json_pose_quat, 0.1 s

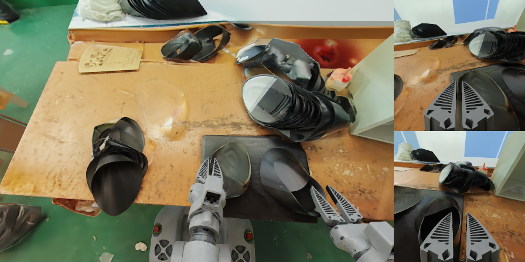R 366 -392 83, 81 7 -58, 11 -99 3, 42. L 439 -23 102, 80 -7 -60, -16 -98 -10, 14. Camera 334 -4 668, 36 6 -93, 6 -100 -4
{"right": {"position": [0.366, -0.392, 0.083], "rotation": [0.011, -0.887, -0.058, -0.458], "gripper": 0.042}, "left": {"position": [0.439, -0.023, 0.102], "rotation": [0.006, -0.890, 0.096, -0.447], "gripper": 0.014}}

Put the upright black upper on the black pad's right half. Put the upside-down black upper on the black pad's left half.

{"right": {"position": [0.365, -0.391, 0.087], "rotation": [0.012, -0.887, -0.059, -0.458], "gripper": 0.044}, "left": {"position": [0.439, -0.023, 0.108], "rotation": [0.007, -0.888, 0.095, -0.450], "gripper": 0.046}}
